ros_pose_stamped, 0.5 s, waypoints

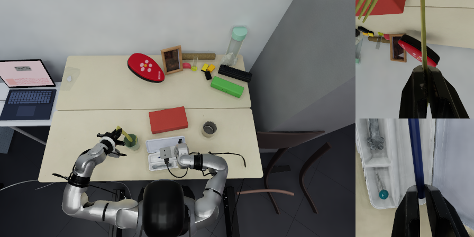R 258 -40 60, 10 13 -99, 98 16 12, 8. L 331 218 203, 78 -26 -57, 18 96 -20, 3. Camera 73 -30 1009, 36 -1 -93, 1 -100 1
right_pose: {position: {x: 0.2579, y: -0.0398, z: 0.0604}, orientation: {x: -0.643, y: -0.761, z: -0.080, w: 0.004}}
right_gripper: {position: 0.0077}
left_pose: {position: {x: 0.3311, y: 0.2182, z: 0.2026}, orientation: {x: 0.037, y: 0.886, z: -0.130, w: 0.443}}
left_gripper: {position: 0.0030}

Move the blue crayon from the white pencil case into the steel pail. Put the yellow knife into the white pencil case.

right_pose: {position: {x: 0.2782, y: -0.0897, z: 0.0904}, orientation: {x: -0.618, y: -0.779, z: -0.019, w: -0.108}}
right_gripper: {position: 0.0000}
left_pose: {position: {x: 0.3511, y: 0.2133, z: 0.2626}, orientation: {x: 0.091, y: 0.883, z: -0.195, w: 0.418}}
left_gripper: {position: 0.0000}
